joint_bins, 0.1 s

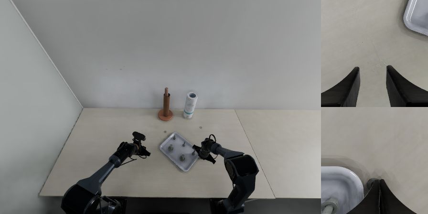R joints 15 105 -49 -7 37 63, 291 -250 17, 6 -10 -99, -70 -71 3, 0. L joints -24 82 -48 -1 35 -1, 299 165 135, 41 -18 -89, -40 -92 0, 32. Camera -61 43 952, 66 0 -75, 0 -100 0

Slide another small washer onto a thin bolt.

128 129 128 128 127 128 0 128 128 128 128 128 128 83
